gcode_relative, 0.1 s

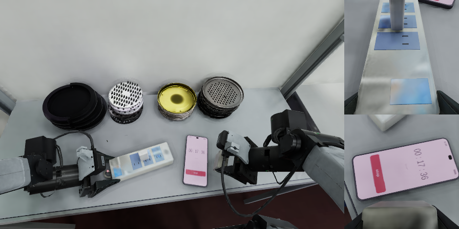R 197 -190 78, 27 55 -79, 90 -44 0, 53. L 222 126 25, 19 -85 -49, -97 -23 2, 67. Camera 59 1 561, 53 -12 -84, -12 -99 6

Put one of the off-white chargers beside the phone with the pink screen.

T1 G91 G1 X-1.2 Y-2.7 Z-6.0 A0.0 B0.0 C0.0 S12.8
T2 G91 G1 X0.0 Y0.0 Z0.0 A0.0 B0.0 C0.0 S26.1
